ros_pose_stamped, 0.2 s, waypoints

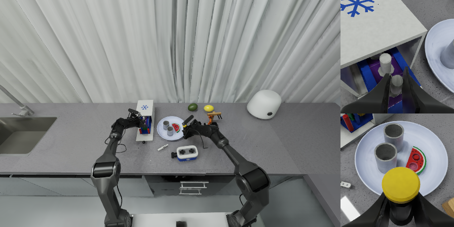R 434 -58 136, 53 49 -69, 70 -71 4, 22. L 532 228 115, 66 -37 -65, -49 -87 0, 13. Camera -64 31 822, 69 0 -73, -2 -100 -2
right_pose: {position: {x: 0.4344, y: -0.0581, z: 0.1356}, orientation: {x: -0.848, y: -0.356, z: -0.370, w: 0.132}}
right_gripper: {position: 0.0217}
left_pose: {position: {x: 0.5322, y: 0.2283, z: 0.1145}, orientation: {x: 0.880, y: -0.231, z: 0.402, w: 0.107}}
left_gripper: {position: 0.0132}

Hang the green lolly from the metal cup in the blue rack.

right_pose: {position: {x: 0.3980, y: -0.0679, z: 0.1354}, orientation: {x: -0.824, y: -0.415, z: -0.345, w: 0.172}}
right_gripper: {position: 0.0000}
left_pose: {position: {x: 0.5322, y: 0.2283, z: 0.1145}, orientation: {x: 0.879, y: -0.231, z: 0.402, w: 0.107}}
left_gripper: {position: 0.0000}
